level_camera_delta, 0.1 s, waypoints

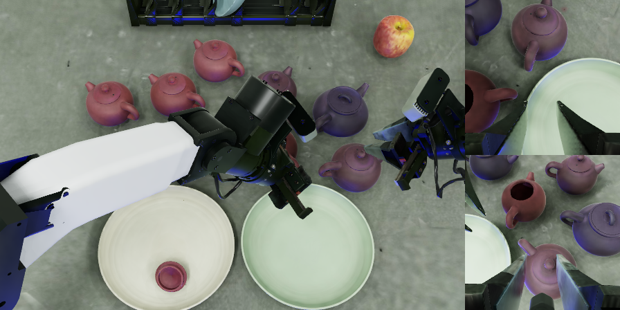R 212 603 391, -61 70 36, 56 5 83, 26. L 99 641 353, 56 80 23, 46 -7 -89, 25. Camera 724, 1 85 52, 100 -1 0

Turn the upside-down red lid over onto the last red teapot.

R485475495492497511501 L480490480496488505501
